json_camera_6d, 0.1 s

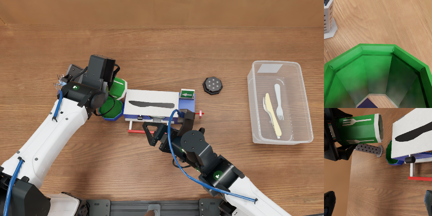R -21 62 690, -71 -39 59, 53 25 81, 89. L -208 -86 762, -21 -27 94, 45 -88 -16, 75. Camera 861, -1 -35 -94
{"right": {"position": [-0.021, 0.062, 0.690], "rotation": [0.465, -0.885, -0.030, 0.529, 0.251, 0.810], "gripper": 0.089}, "left": {"position": [-0.208, -0.086, 0.762], "rotation": [-0.867, -0.389, -0.311, 0.450, -0.879, -0.155], "gripper": 0.075}}

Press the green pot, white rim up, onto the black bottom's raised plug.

{"right": {"position": [-0.052, 0.059, 0.704], "rotation": [0.550, -0.833, 0.063, 0.423, 0.343, 0.839], "gripper": 0.090}, "left": {"position": [-0.203, -0.067, 0.748], "rotation": [-0.927, -0.333, -0.170, 0.367, -0.897, -0.247], "gripper": 0.034}}
